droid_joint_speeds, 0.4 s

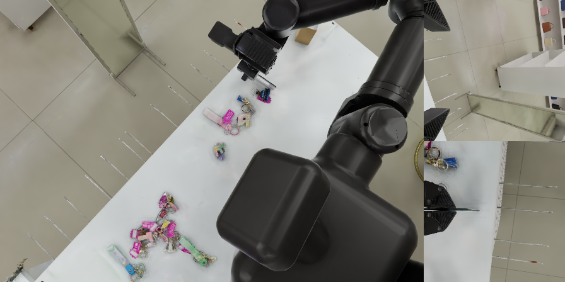R joints 80 -96 -66 -129 -152 42 -79, 276 -343 70, 1 -21 -98, 0 -98 21, 3. L joints 5 34 47 -142 -18 80 -92, 374 438 252, 75 -31 -58, -39 -92 -1, 103. Camera 161 29 1007, 10 -13 -99, -81 -59 0

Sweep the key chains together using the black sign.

[0.07, -0.39, 0.01, -0.20, -0.12, -0.53, -0.13, 1.00, 0.00, 0.00, 0.00, 0.00, 0.00, 0.00, 0.00, 0.00]
